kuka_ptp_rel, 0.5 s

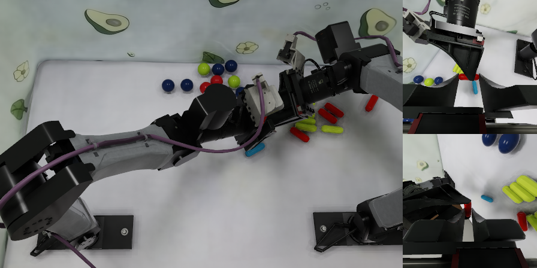R joints 16 94 58 -42 -55 7, 222 -102 115, -11 82 -57, 19 -54 -82, 16. L joints -56 94 46 28 14 4, 221 -94 121, 30 -89 -34, -94 -33 2, 51. Camera -52 54 819, 33 -1 -94, -1 -100 0

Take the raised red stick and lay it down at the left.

R: PTP_REL {A1 -1.74, A2 0.02, A3 2.39, A4 -3.93, A5 -0.25, A6 -3.01}
R: GRIP(36.8)
L: PTP_REL {A1 0.24, A2 -2.11, A3 -1.56, A4 -0.66, A5 0.06, A6 0.32}
L: GRIP(11.0)
